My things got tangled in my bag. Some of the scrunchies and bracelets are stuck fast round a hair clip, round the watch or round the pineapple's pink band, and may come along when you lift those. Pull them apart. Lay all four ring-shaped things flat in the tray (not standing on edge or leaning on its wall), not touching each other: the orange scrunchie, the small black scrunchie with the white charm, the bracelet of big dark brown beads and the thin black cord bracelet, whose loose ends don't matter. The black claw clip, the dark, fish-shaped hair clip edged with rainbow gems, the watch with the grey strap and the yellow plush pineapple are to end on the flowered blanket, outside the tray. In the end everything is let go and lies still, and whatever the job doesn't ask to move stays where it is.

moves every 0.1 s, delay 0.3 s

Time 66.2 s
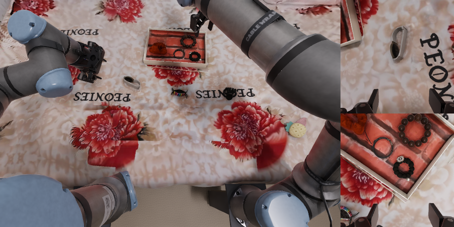C567 R542635403500600501585500553070 L438642359517593533471537412070

hold
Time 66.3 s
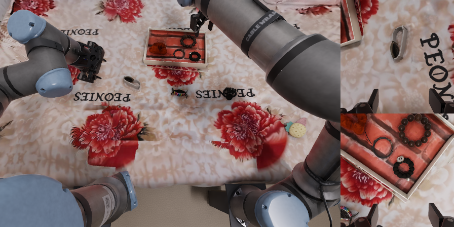C567 R542635403500600501585500553070 L437641359517593533471537412070

done
